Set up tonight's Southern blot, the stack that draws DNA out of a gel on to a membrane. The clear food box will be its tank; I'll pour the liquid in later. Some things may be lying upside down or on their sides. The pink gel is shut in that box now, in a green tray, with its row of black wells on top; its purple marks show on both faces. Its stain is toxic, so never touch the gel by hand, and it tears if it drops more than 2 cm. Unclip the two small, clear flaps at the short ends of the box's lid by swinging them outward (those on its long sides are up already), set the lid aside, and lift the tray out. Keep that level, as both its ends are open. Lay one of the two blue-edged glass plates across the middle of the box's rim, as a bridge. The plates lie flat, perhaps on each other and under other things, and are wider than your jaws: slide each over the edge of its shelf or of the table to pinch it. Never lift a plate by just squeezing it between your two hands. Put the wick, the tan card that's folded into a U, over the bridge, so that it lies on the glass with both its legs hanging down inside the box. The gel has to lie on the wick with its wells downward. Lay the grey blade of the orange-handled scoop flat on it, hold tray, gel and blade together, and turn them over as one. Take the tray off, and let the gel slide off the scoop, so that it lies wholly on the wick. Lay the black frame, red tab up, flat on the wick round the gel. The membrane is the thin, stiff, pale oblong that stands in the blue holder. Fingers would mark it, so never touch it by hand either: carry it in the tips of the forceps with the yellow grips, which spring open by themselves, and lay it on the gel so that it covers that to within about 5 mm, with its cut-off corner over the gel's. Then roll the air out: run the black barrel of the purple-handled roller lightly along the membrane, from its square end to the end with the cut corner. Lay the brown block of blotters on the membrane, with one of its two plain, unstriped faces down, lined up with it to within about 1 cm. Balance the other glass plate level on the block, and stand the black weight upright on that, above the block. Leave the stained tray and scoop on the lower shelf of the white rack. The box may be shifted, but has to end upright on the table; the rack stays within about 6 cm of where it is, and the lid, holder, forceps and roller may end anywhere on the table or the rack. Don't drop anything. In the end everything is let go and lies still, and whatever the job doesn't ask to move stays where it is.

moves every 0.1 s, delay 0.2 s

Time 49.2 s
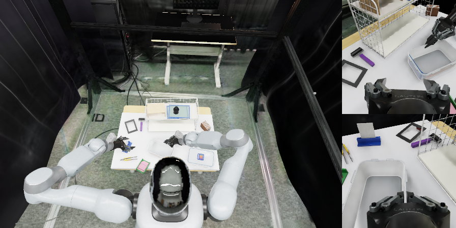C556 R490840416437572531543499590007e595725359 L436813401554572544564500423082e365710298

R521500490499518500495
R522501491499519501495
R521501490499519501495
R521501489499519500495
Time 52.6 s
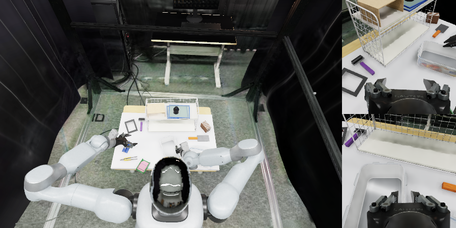C556 R517833408478572565594499533028e610731348 L442805406555570546565499424082e366707301

R512464515502502501500 L527484521502500498495e506496523
R512469513 L524488521502499498500
R512468514502501501500 L525486523503500499500
R513467514502502501500 L525488522502500499500
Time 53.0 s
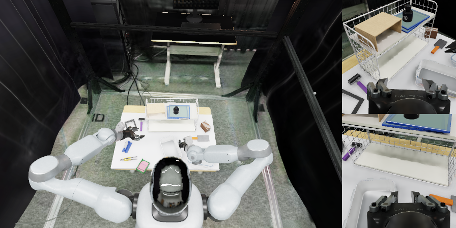C556 R522819413479571567595499531028e616723343 L455796414557567548565499424076e369703311

R512468512502502501500 L524489523502499498500
R512467514 L524489524503499498493e509501523
R512468513502501501500 L525489523503499498493e509504522
R513467514502502501500 L526488523502499498495
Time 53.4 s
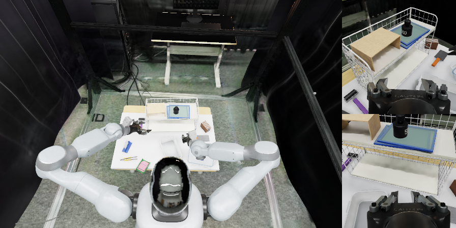C556 R528807417480570569596499528028e621717338 L466790422559563550565499424075e374700321

R512468513 L526488524502499498495
R512467514502502501500 L525488524503499498500
R514467515503502501500 L524489523503499498500
R509480509 L525489523502499498495
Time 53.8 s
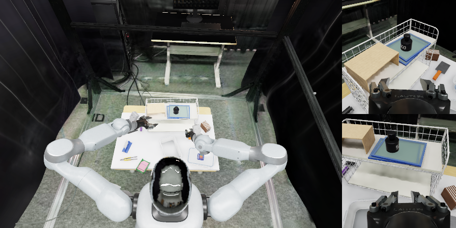C556 R533796421481569570596500527028e624712332 L478785431560560553566499425068e379700330

R503492504 L526488524502499498500e513507521
L525488525503499498500e513509520
L525492525503499498495
L526494525502499498500
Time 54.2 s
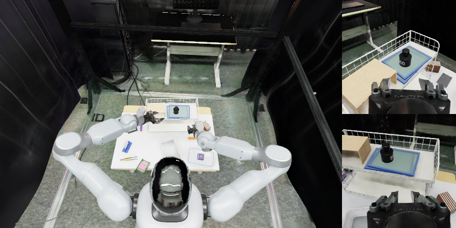C556 R536790424482568571597500525028e626710330 L489781439562556555567499426063e385700339

L524497522502499498500
L513498515
L509504511e506510509
L510505513501499499500e507512510
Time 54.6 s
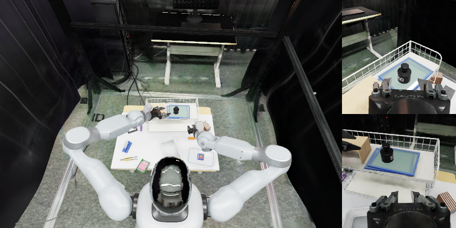C556 R536790424481568571597500525028e626710329 L499778447563553557567499426059e392702347

L512506512
L509504510
L507504509501499499500
L505503507
